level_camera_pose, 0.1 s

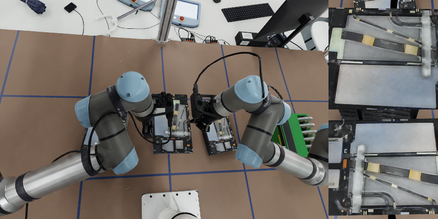R 242 729 252, -25 97 0, -5 -1 100, 0. L 70 743 242, 25 97 1, 5 -1 -100, 88. Camera 980, 16 92 37, 99 -17 0
R561682313475597500495499600000 L518686310525597501505499400088

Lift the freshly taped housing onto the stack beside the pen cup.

R554683311474597499496500600000 L512686310525597500504499400088
